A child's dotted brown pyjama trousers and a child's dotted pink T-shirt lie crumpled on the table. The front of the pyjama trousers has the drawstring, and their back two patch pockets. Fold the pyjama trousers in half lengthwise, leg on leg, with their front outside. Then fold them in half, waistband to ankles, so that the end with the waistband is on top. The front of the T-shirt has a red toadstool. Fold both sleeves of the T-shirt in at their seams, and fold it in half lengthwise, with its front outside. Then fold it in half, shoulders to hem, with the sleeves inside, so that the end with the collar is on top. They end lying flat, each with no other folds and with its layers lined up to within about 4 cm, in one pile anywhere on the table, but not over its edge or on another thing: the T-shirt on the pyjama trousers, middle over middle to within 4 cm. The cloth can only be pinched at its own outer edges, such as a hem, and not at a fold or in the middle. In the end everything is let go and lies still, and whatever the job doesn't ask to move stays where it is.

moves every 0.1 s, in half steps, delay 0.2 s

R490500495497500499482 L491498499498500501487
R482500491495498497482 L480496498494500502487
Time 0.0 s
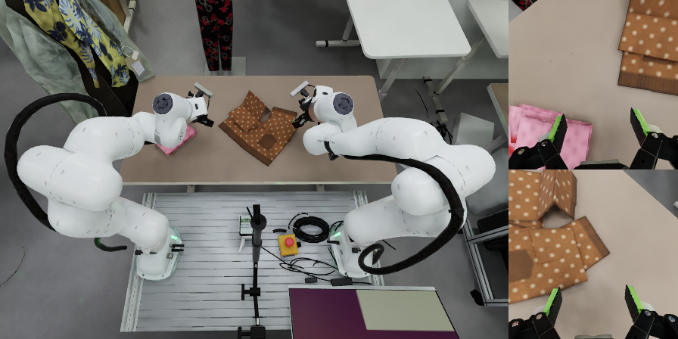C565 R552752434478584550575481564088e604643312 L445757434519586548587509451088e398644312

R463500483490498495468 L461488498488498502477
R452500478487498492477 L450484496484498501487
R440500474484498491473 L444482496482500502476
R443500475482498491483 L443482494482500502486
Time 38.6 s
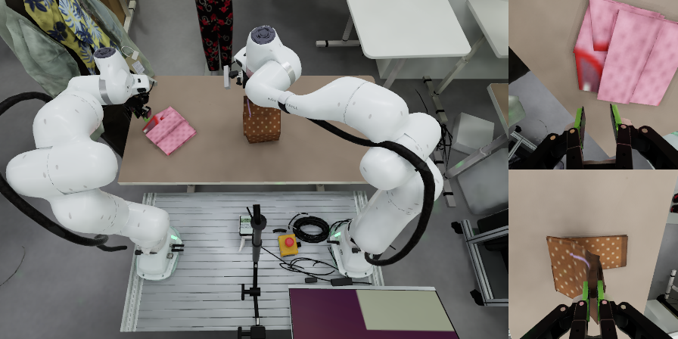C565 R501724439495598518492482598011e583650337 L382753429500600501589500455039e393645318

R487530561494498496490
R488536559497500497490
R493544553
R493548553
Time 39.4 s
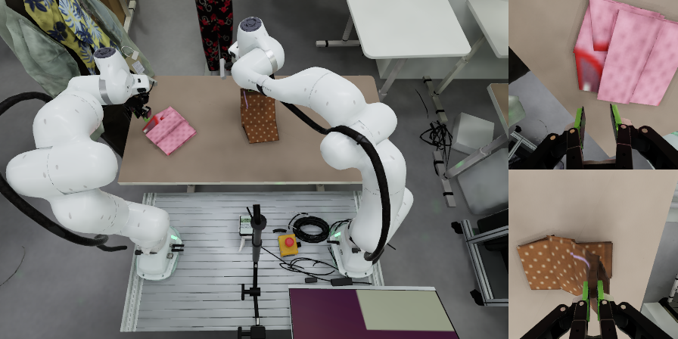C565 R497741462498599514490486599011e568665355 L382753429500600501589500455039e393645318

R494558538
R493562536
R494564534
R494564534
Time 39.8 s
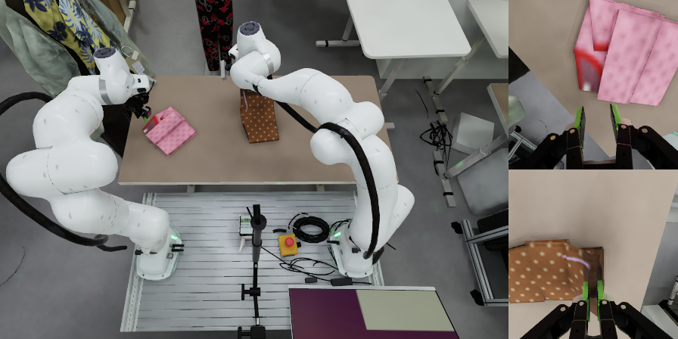C565 R496751468498599514490486599011e565672361 L382753429500600501589500455039e393645318

R496562527
R496554520
R496540514
R498532511
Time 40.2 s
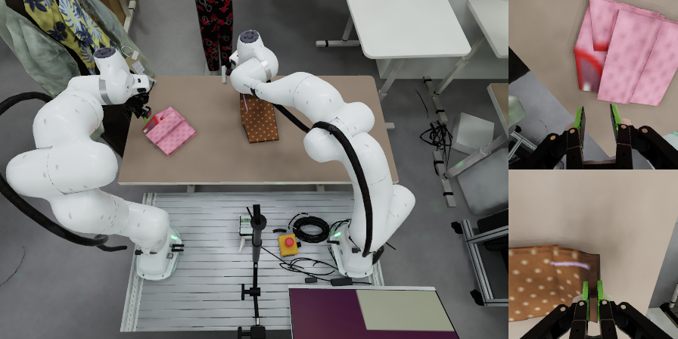C565 R496765474498599514490486599011e562678366 L382753429500600501589500455039e393645318

R499530509
R498530507
R497526505
R497518505
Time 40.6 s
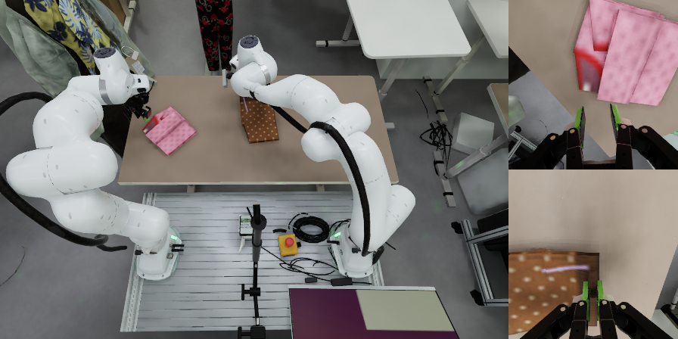C565 R496770475498599514490486599011e562681367 L382753429500600501589500455039e393645318

R497514505
R497514505
R499518504
R499518504
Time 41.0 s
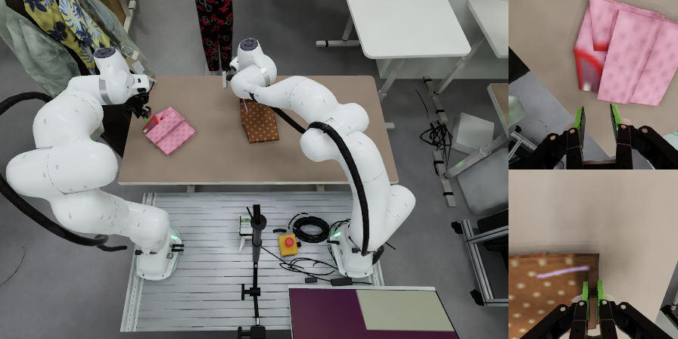C565 R496773476498599514490486599011e561683368 L382753429500600501589500455039e393645318

R499516504
R499510503
R499504503
R498504501
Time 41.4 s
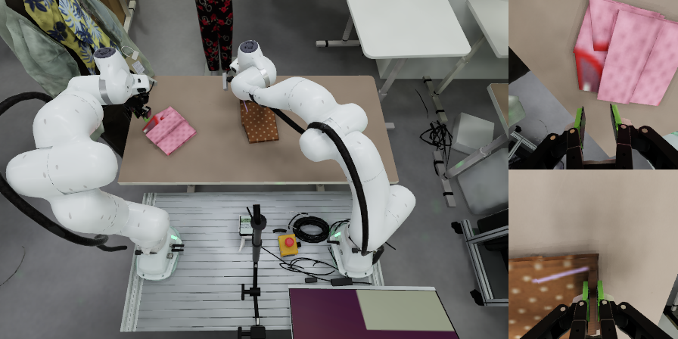C565 R496775476498599514491486599011e561684369 L382753429500600501589500455039e393645318

R498504501
R500506500
hold
hold
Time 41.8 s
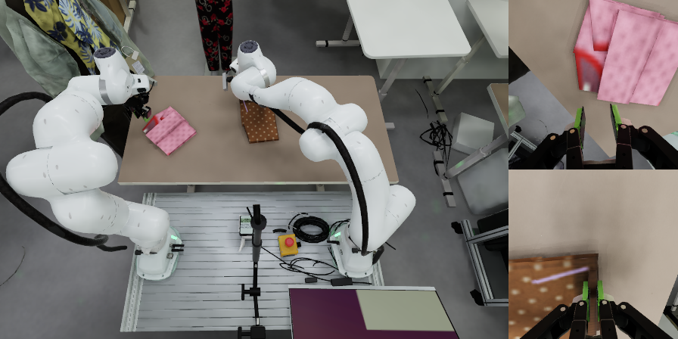C565 R495775476498599514490486599011e561684369 L382753429500600501589500455039e393645318

hold
hold
hold
hold
hold
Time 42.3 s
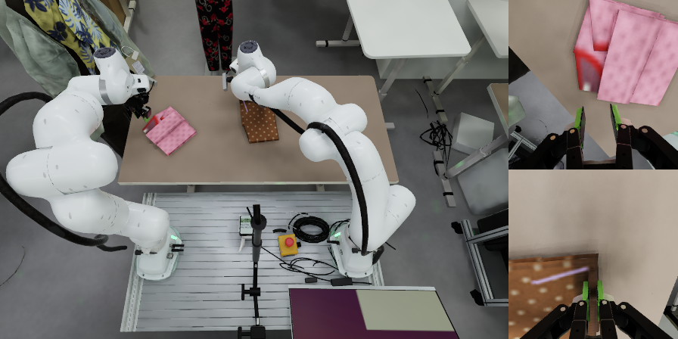C565 R495775476498599514490486599011e561684369 L382753429500600501589500455039e393645318

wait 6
R500500500500500500514 L499504503
R500498500 L497508505
R500496500500500500518 L494518515
R499494498498500501509 L492526522498502501500
